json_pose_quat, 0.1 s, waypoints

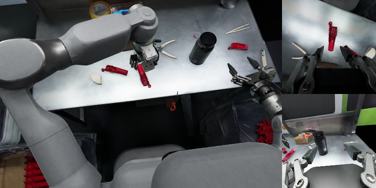R 421 -346 173, 94 23 -25, 23 -97 -1, 88. L 478 39 80, 0 -1 -100, -30 95 -1, 56. Camera 112 81 849, 30 -3 -95, -10 -100 0
{"right": {"position": [0.421, -0.346, 0.173], "rotation": [0.077, -0.787, -0.089, -0.606], "gripper": 0.088}, "left": {"position": [0.478, 0.039, 0.080], "rotation": [0.003, 0.150, -0.989, 0.007], "gripper": 0.056}}

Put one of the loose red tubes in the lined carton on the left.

{"left": {"position": [0.479, 0.042, 0.074], "rotation": [0.001, 0.146, -0.989, 0.003]}}
